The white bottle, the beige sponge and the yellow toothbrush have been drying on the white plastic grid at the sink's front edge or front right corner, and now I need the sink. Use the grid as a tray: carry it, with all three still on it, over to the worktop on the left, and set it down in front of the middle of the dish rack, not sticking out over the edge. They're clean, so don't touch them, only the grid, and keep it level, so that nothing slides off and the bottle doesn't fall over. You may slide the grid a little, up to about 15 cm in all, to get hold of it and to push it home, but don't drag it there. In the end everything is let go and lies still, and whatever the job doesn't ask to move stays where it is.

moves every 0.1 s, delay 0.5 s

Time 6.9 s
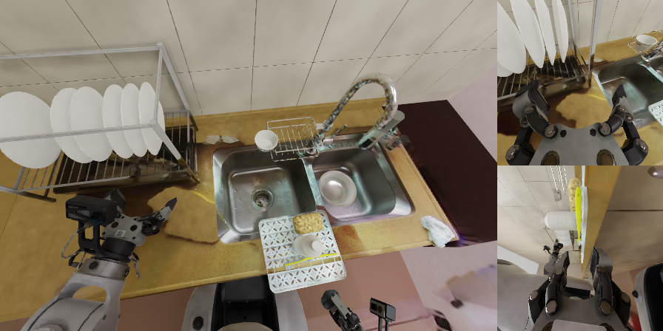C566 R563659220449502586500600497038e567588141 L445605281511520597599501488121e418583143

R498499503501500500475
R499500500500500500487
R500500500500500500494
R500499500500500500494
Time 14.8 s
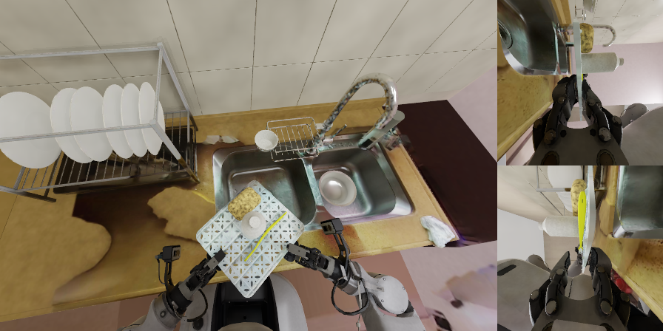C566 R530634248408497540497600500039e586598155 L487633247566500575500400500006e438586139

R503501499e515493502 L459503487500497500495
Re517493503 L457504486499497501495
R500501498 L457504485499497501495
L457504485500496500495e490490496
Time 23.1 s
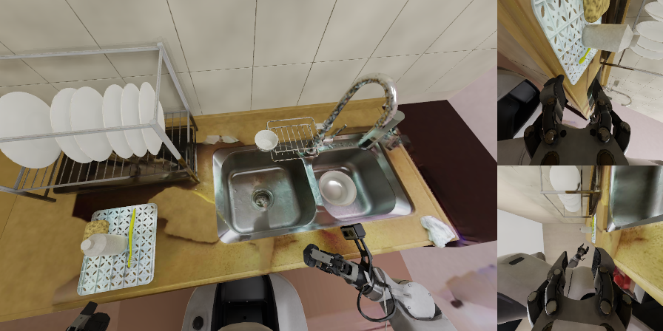C566 R543635245408499540498600499047e604590157 L409643213505555583506416555048e453560122

hold
hold
hold
hold
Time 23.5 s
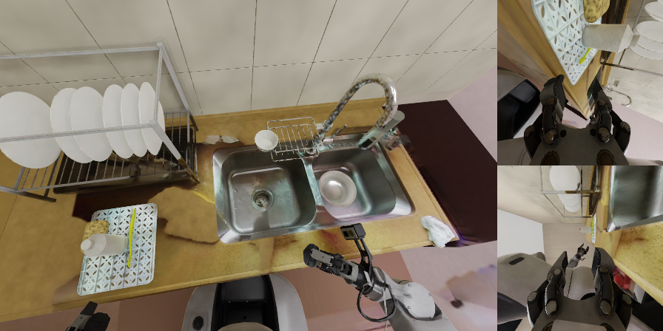C566 R543635245408499540498600499047e604590157 L409643213505555583506416555048e453560122

done
